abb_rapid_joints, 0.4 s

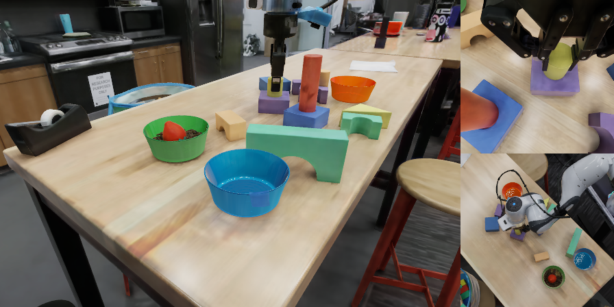R joints -10 18 -3 -109 2 130 -56, 614 -136 64, 1 -1 -100, 67 -74 1, 32. Camera 152 423 262, 66 -58 -48, -66 -75 -1
MoveAbsJ [-9.8,18.3,-2.8,-108.8,1.6,129.9,-55.7], vmax, fine, tool0;
g_MoveTo 32.2;

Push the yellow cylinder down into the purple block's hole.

MoveAbsJ [-10.0,20.3,-2.9,-106.4,1.8,128.4,-55.5], vmax, fine, tool0;
g_MoveTo 0.0;
